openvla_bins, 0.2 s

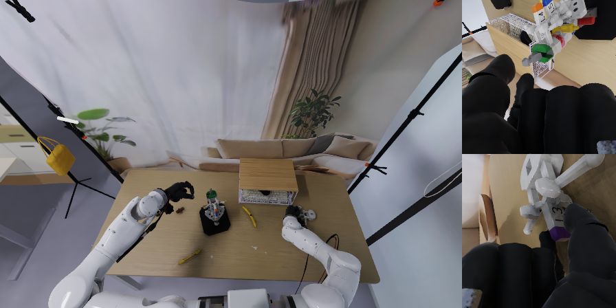R 429 389 1334, 62 48 62, 8 75 -66, 26, tips 0 -126 208, 11 -157 199, -20 -127 106, -7 -125 94, 13 -116 90. L -186 194 1014, 94 24 26, -16 -37 92, 17, tips -12 141 204, 4 160 197, -19 130 105, -5 128 94, 12 123 87. Camera 1270, 1 -67 -74

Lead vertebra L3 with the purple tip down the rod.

127 130 130 127 129 126 43 131 124 126 129 132 125 128 128 128 128 128 128 128 128 128 128 128 128 128 128 128 54 128 128 128 128 128 128 128 128 128 128 128 128 128 128 128
